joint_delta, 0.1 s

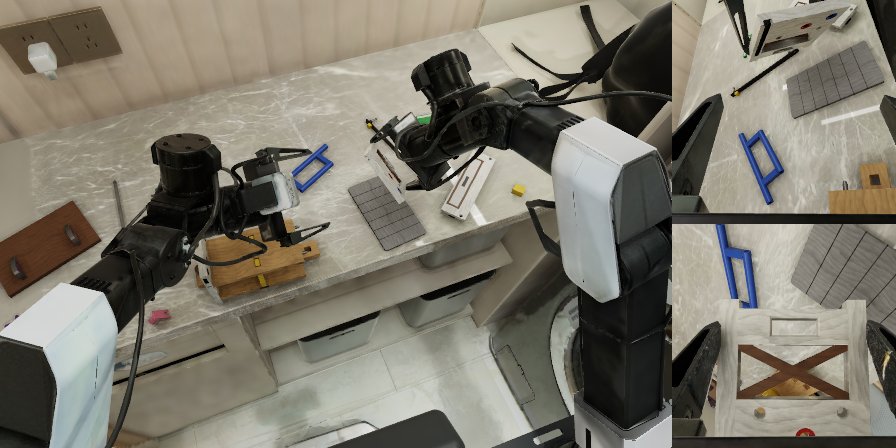R joints 9 123 -110 41 12 73, 485 -222 116, 48 29 -83, -73 -40 -56, 90. L joints -34 130 -106 0 -41 56, 434 -69 175, 19 -92 -33, -85 1 -53, 100. Camera 81 10 675, 49 -16 -85, -31 -95 0

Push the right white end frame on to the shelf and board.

R543489513483506591459 L500500500500500500501
